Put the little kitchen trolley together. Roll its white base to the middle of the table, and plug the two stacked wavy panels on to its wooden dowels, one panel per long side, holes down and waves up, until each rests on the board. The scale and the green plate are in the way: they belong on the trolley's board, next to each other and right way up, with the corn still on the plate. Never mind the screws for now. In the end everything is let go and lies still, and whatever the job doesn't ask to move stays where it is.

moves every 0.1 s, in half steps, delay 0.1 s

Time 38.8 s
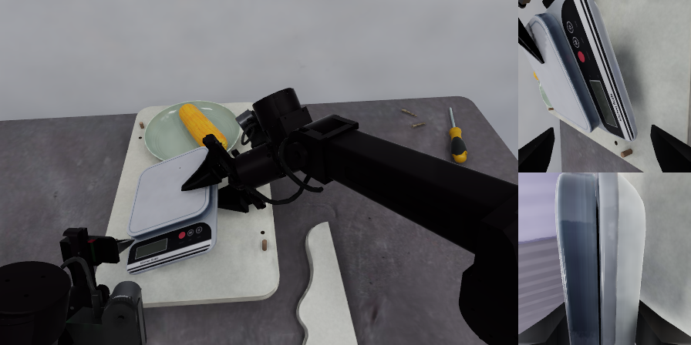C549 R473613334410543490544590498038 L458608303521555581508582443070

R497530518508506497490 L487478511492492475500
R497518516508506499490 L485476513490490473500
R497514516508506499490 L489478513494492477500
R497516514508506499490 L491482509493494479500
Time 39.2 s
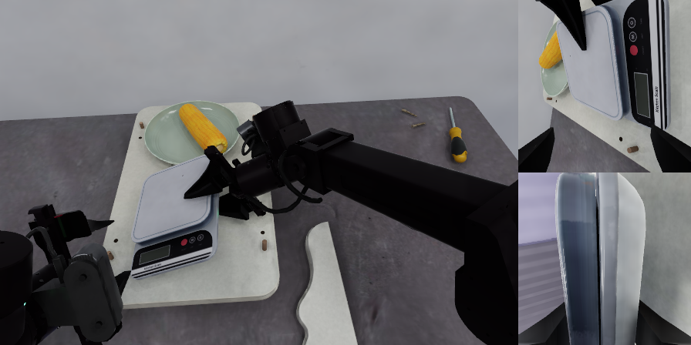C549 R473618334411544491544590498038 L454602307523555581525577441070

R497514516508506499490 L491486507493494481500
R497514516506506498490 L491482509495494482500
R497510516506506498490 L493486508495496484500
R497512514506506496490 L496490506497498488500
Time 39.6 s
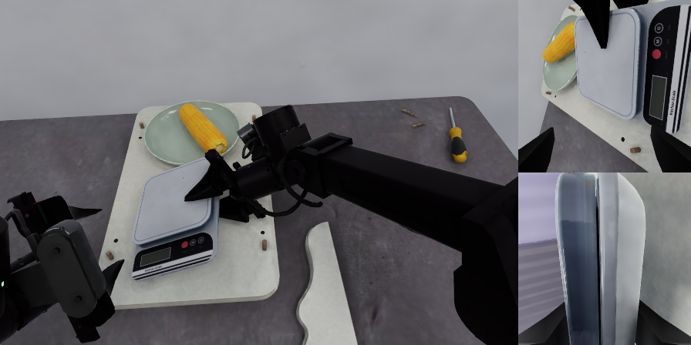C549 R472620334410543491544590498038 L452599309524555580536571440070

R497514514507506492490 L500494502499500492500
R497516514507506488490 L504498500
R497518514507504486521 L504498498
R497520514507504484521 L504498498
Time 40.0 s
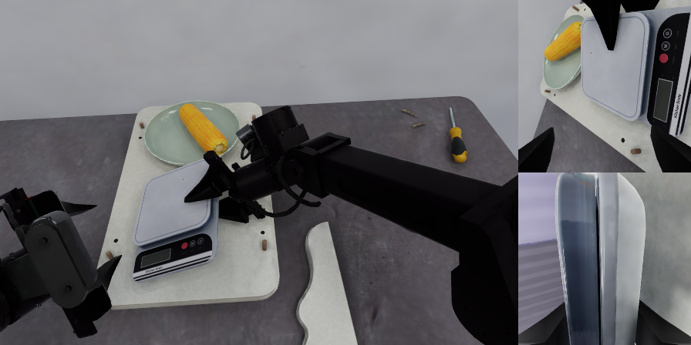C549 R472620334411545492546589499039 L451599309525554580540569440070

R499524514505506482540 L504498498
R501534512503508480532 L504498500
R503536512503508482520
R505532514503508486506
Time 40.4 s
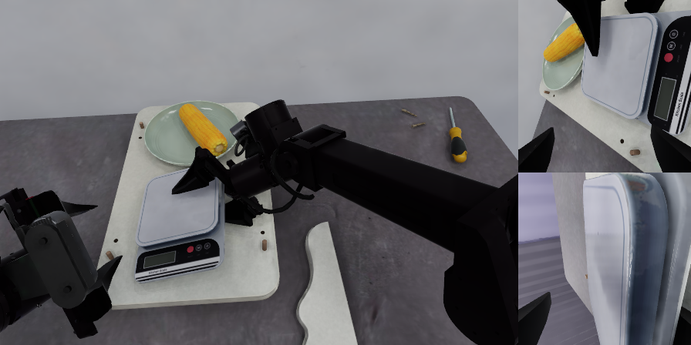C549 R471620334413549491549587501084 L451599309526554580540569440070

R505528514505508488500
R505528514505508488500
R505526514505508488500
R505526514505508488500
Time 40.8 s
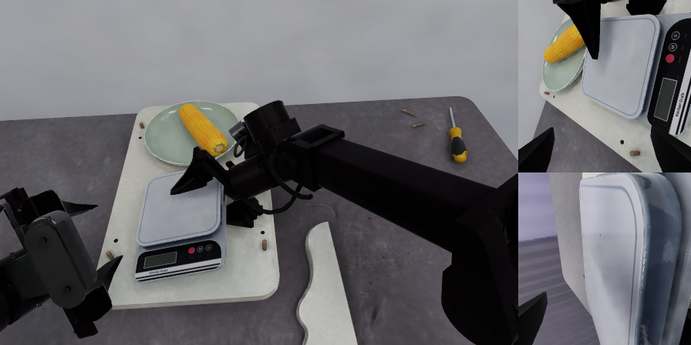C549 R471621334414550491550587501088 L451598309526554580540569440070

R505522512503508490500
R503514510502506494500
R502506506
R502504504
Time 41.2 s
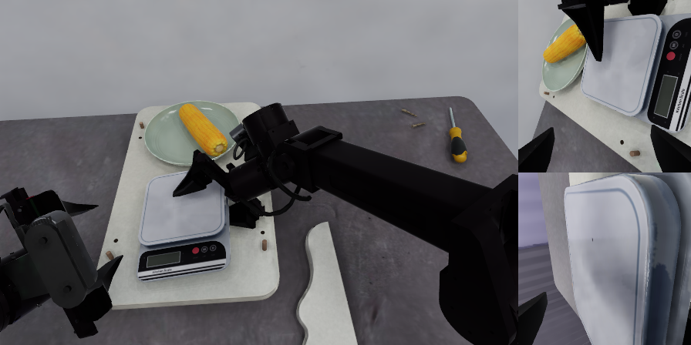C549 R472623336416553494553585500088 L451598309527554580540569440070

hold
hold
R516502501 L511490509498492494500
R532500502 L521482520497484486500
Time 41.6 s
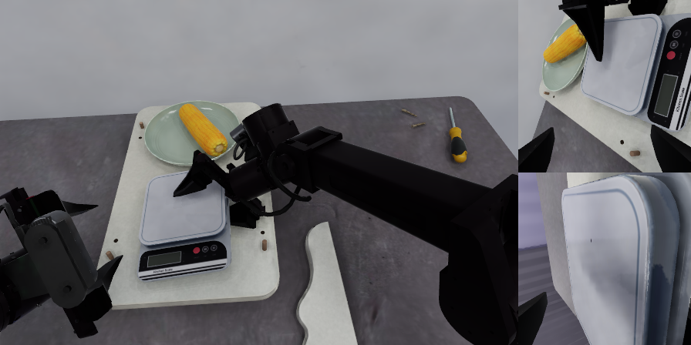C549 R472624336416554495554584500088 L452598309527554580541569440070

R544500503 L524480526497478480500
R550500504 L522480526496474478500
R550498502 L524478526498474478500
R548496500 L524478526498474478500
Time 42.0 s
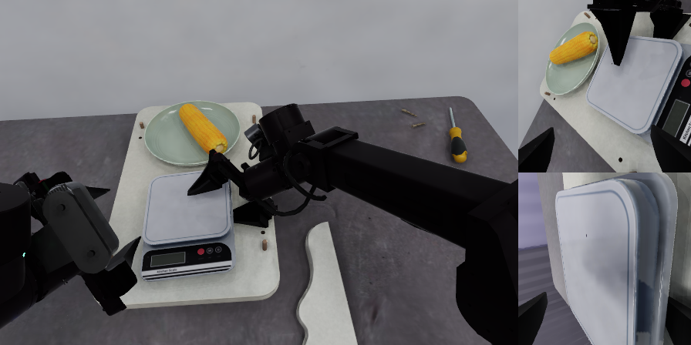C549 R478624337415553495553585500088 L457594314524553581554562444070

R554476498 L520482524498476478496
R558456496 L518482523497478480500
R549454494 L515486517497482484500
R550460480499496492500 L517486517497482484500
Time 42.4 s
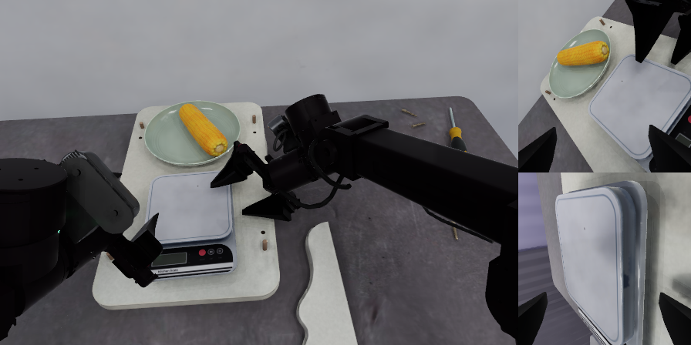C549 R488619338416553496554584500088 L461591318520552583568553450066

R555464466499496486500 L519484519497478482500
R544472469499498486500 L513488515497482488500
R545490459502500478500 L511490515497482488500
R546512441500500468500 L515488517497482486500
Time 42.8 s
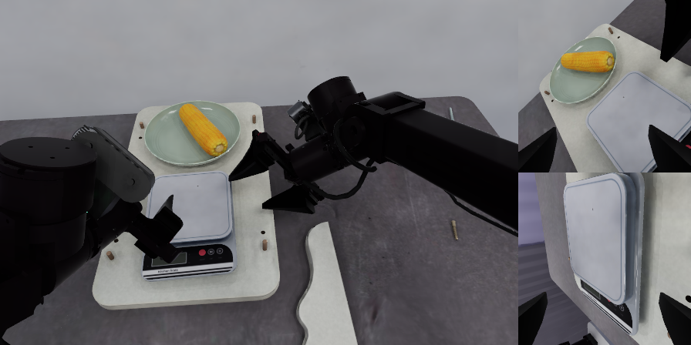C549 R496612334419558496558581501088 L465587322517551584578546457066

R538510449500498474500 L513490515497484488500
R538508449502498472500 L513490513497484486495
R547514439502500466500 L515488515497482484495
R540510443502500470500 L513490513497484488500
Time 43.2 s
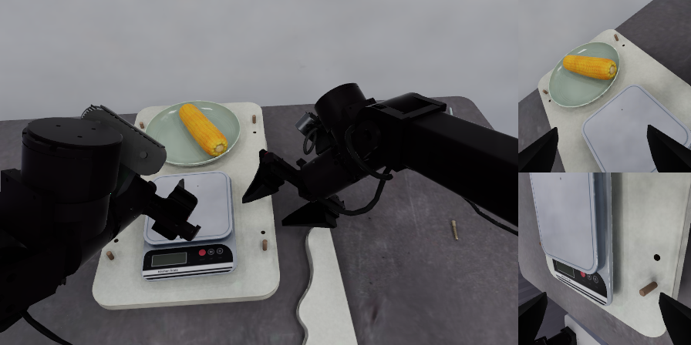C549 R503614325430571497571570503088 L469585325514551585585538463063

R540510445502498470500 L513490515497482488500
R546518441500500466500 L517488517497480486500
R540516449500500470500 L513492515497482488500
R540520449502500470500 L513490515497482486500
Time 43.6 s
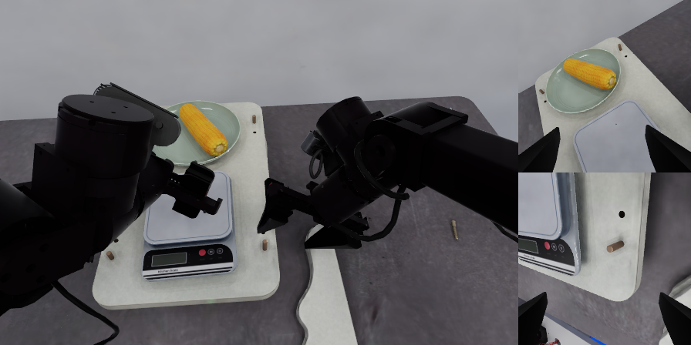C549 R509616316444583498583556505088 L473582329511551585591529471062

R546528443503500464500 L515488517495480484500
R535520454500500472500 L511490513497484488500
R537524457500502470500 L511492513497482488500
R544536451501502464500 L517488517497480486500
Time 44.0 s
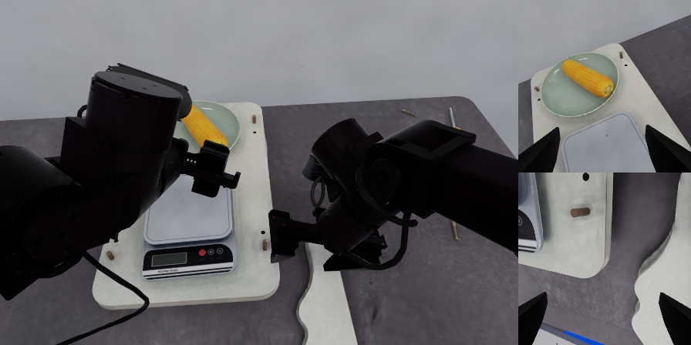C549 R515620308459591500591541507088 L476580332508552585596520479062

R537528457500502470500 L513490513497484490500
R535528462502502470500 L509494511497484490495
R535530466502502470500 L509494511497484490495
R533534464502502470500 L511494513497484490500
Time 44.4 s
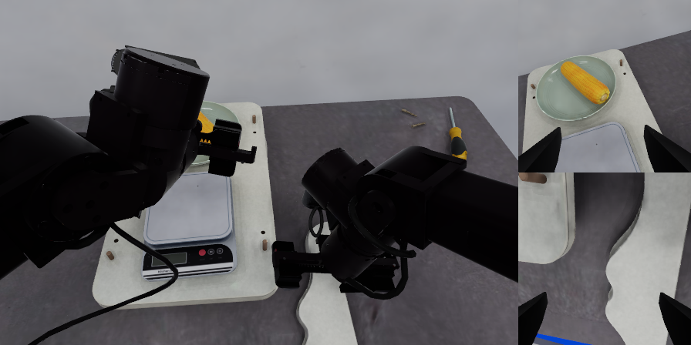C549 R520626301476597501597524508088 L479577335505552585599511488059

R526520476501502480500 L504498506496488494500
R524514480501502484500 L504498504498488496500
R521512482501502484500 L504498504498490496500
R524514480501502482500 L504500506498490498500
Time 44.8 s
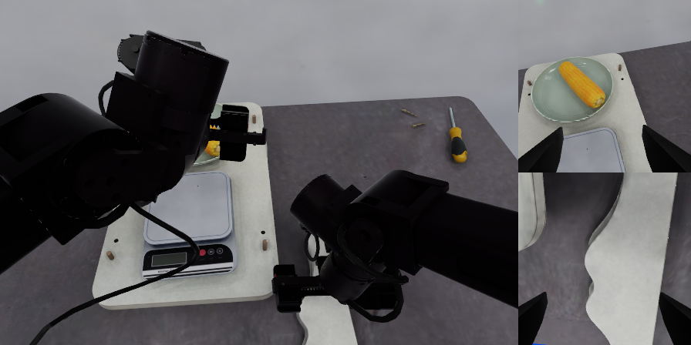C549 R523631297487599503599513508088 L482575337503553585600505494057

R521512482501502484500 L502500506498492498500
R521510484499502486500 L502500504498492498500
R519508485499502488500 L502500502498492498500
R521510485499502486500 L502502502498492500500
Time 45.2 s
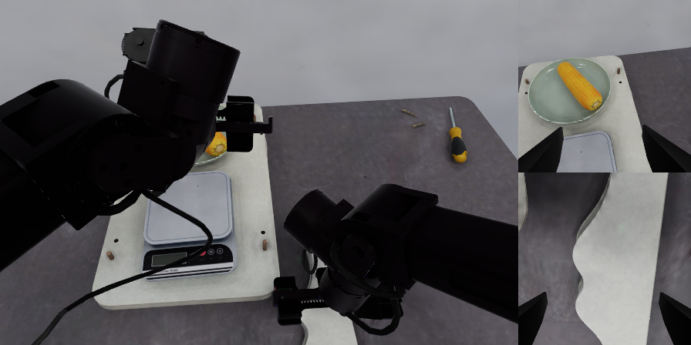C549 R524633294493600504599507508088 L483574338502553585600501497057

R521512484499502486500 L500502502498492500500
R521508485499502488500 L498504502
R517504489499502490500 L498504500
R515502493499500492500 L496504500
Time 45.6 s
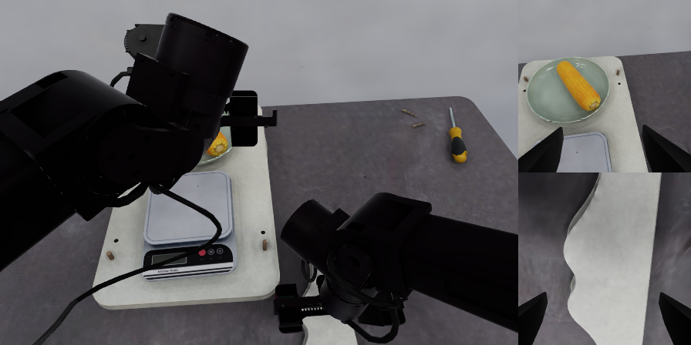C549 R525635293497600504600502508088 L484574339501554584600499500057

R515500493498500494500 L496504498
R515500493498500494500 L496504498
R515500493498500494500 L496504500
R510498495 L496504500
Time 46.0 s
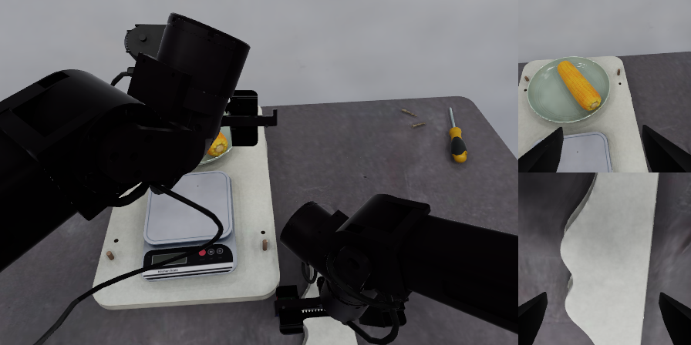C549 R526635293499600504600501507088 L483574339500554584600499501057

R506498496
R502498498
hold
hold
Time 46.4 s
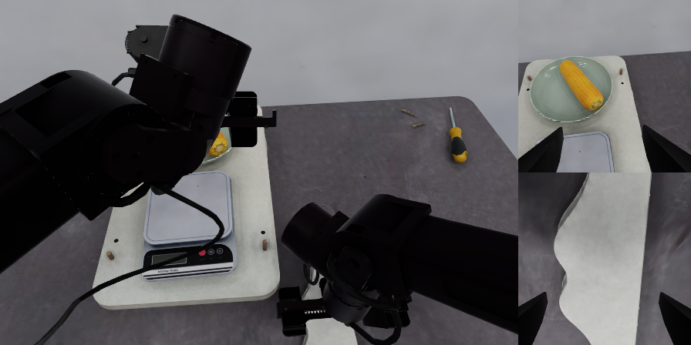C549 R527635292500600504600499508088 L483574339499554584600500501057

hold
R498516500
R498532502
R496528504
R494526506
R496524506
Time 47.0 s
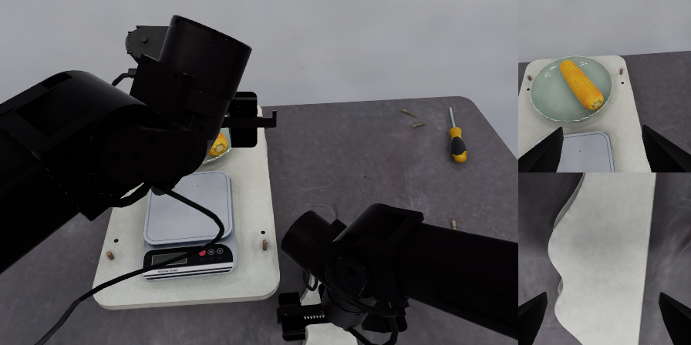C549 R527639292500600504600499508088 L483574339499554584600500501057

R498522504
R498518504
R498518504
R498520502
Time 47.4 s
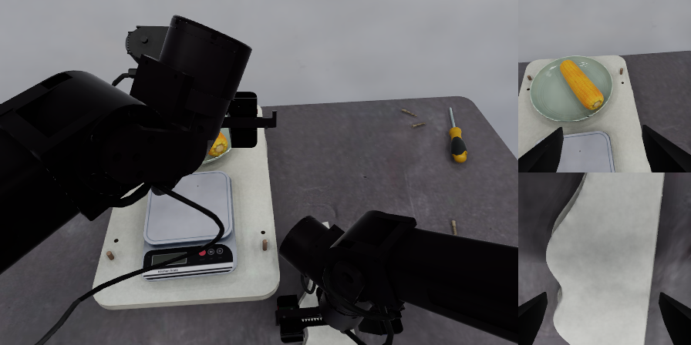C549 R527642292500600504600499508088 L483574339499554584600500501057

R500520502
R500520502
R498520504
R498514504
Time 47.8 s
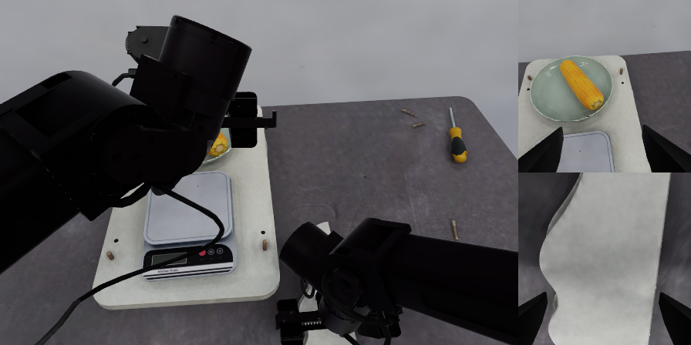C549 R527645292500600504600499508088 L483574339499554584600500501057

R498508504500502500460
R500506502500502500460
R500506502500500500460
R500506502500500500460
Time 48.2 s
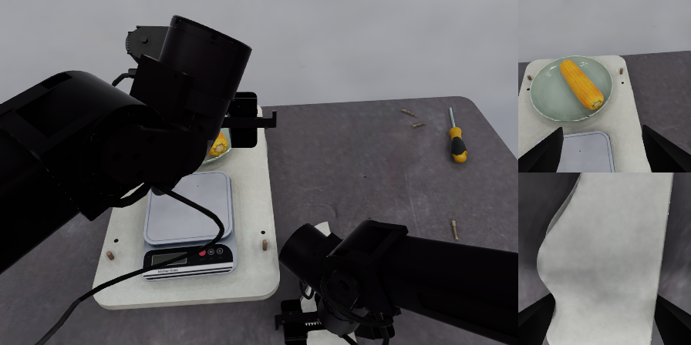C549 R527645292500600504600499508075 L483574339499554584600500501057

R500504502500500500460
R500504502
R500504502
R500504502
R498504502
R498504502
R500504502
R500504502
R500504502
R498504502
R498504502
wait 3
R500488502
R500474502
R497430510499500514490
R495392520498500526490
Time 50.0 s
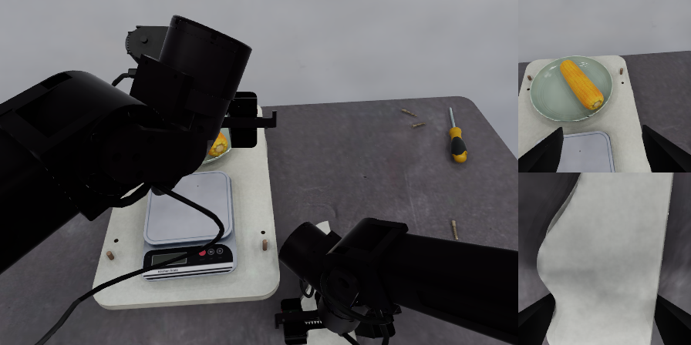C549 R527644293500600503600500507075 L483574339499554584600500501057

R489390541499502538490
R486414551499500542490
R484430557497498544490
R477428563499496548490
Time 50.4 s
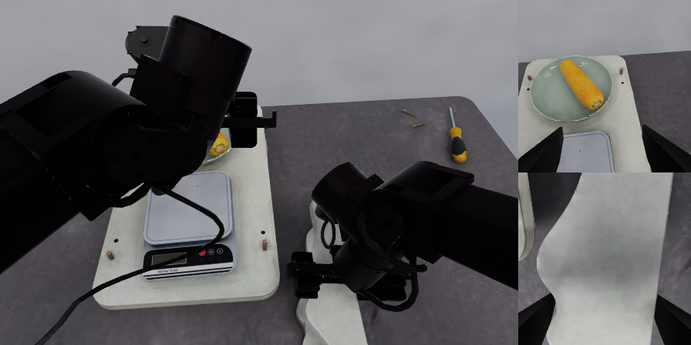C549 R526628302479598504598521504075 L483574339499554584600500501057

R473428566498496550490
R473430566498496550490
R471426566498496552490
R471424564498494554490
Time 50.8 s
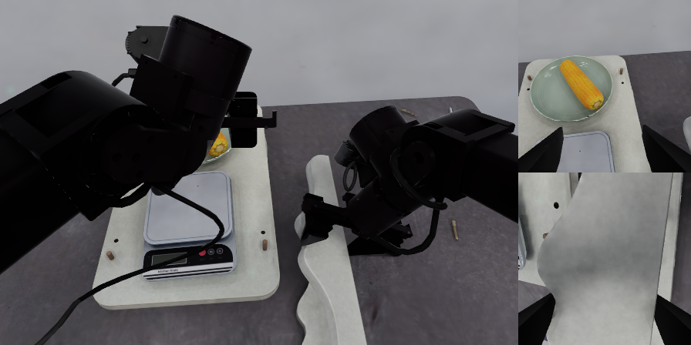C549 R524618316453588503588547501075 L483574339499554584600500501057

R467424564500494554490
R465424562500496554490
R456428557500496554490
R448430552500496554490
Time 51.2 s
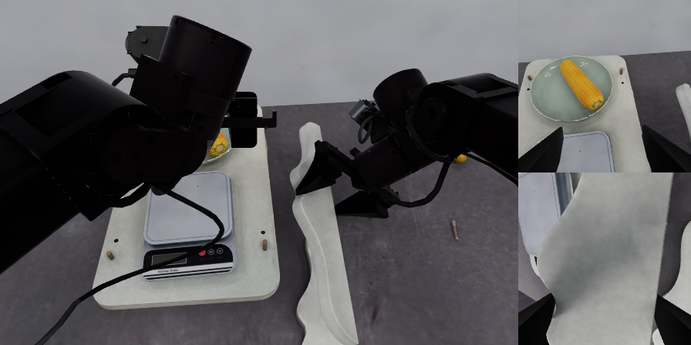C549 R520608330430572503572570499075 L483574339499554584600500501057

R455444533501494540490
R448446528501494540490
R439446534501496544490
R444450526503496540490
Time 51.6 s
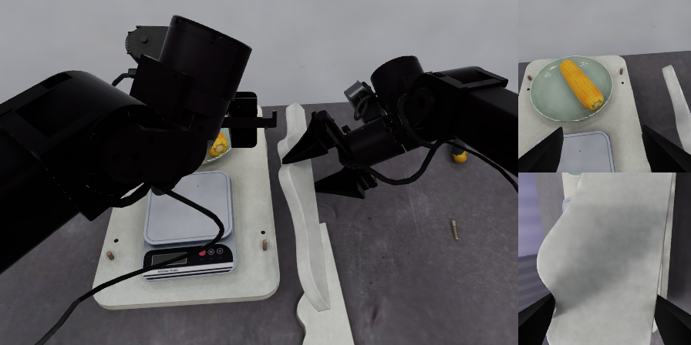C549 R513604338417556503556583498075 L483574339499554584600500501057

R438450522503496540490
R428450523503494544490
R430456521503494542490
R430458519503494540490
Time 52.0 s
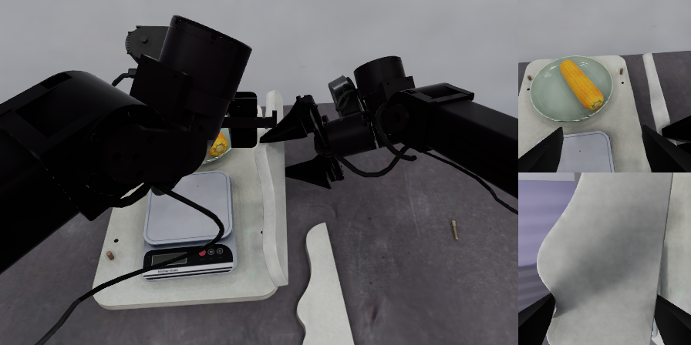C549 R503601345408539505538592496075 L483574339499554584600500501057

R432454521503494540490
R435454517505492538490
R458458505506492527490
R466460502506492523490
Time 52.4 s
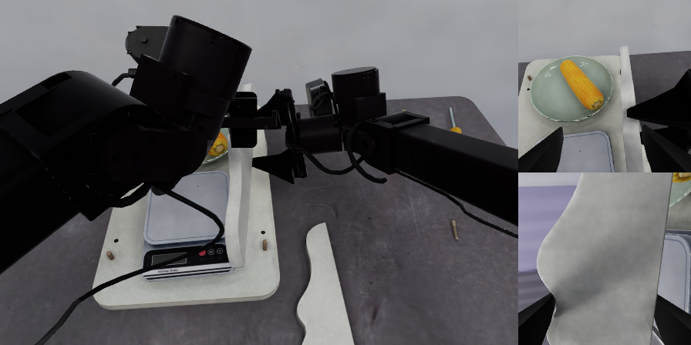C549 R492600350402521506521598494075 L483574339499554584600500501057

R468462504506492523490
R466468504507492521490
R470466500509492519490
R476462498509492517490
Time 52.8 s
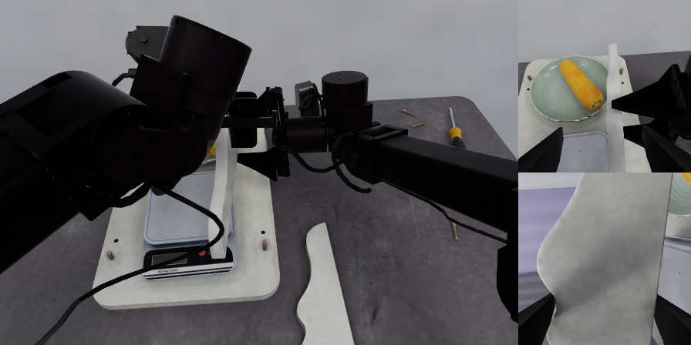C549 R487599352401512506512599493075 L483574339499554584600500501057

R480464497509494515490
R480466497509494513490
R480468497509494513490
R480470499509494511490
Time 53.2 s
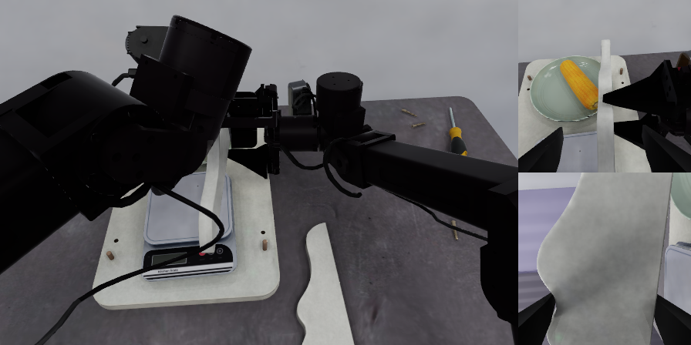C549 R484598353400506506505600493075 L483574339499554584600500501057

R486472497509496509490
R492472495510496507490
R494472494510496507490
R496476494510496505490
